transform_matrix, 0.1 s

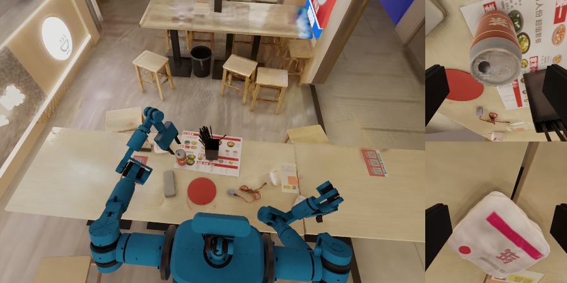R 302 -505 74, 11 0 -99, -25 97 -3, 72. L 599 289 163, -11 -36 -93, 95 -31 1, 72. Camera -110 19 1351, 55 4 -84, 9 -100 1
right matrix: -0.962 -0.251 0.110 0.302 -0.253 0.968 -0.005 -0.505 -0.105 -0.032 -0.994 0.074; gripper: 0.072
left matrix: 0.291 0.950 -0.109 0.599 0.881 -0.311 -0.357 0.289 -0.373 0.007 -0.928 0.163; gripper: 0.072

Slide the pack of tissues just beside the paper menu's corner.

right matrix: -0.966 -0.256 0.042 0.302 -0.257 0.966 -0.005 -0.507 -0.039 -0.015 -0.999 0.057
left matrix: 0.291 0.950 -0.109 0.599 0.881 -0.311 -0.357 0.289 -0.373 0.008 -0.928 0.163; gripper: 0.071
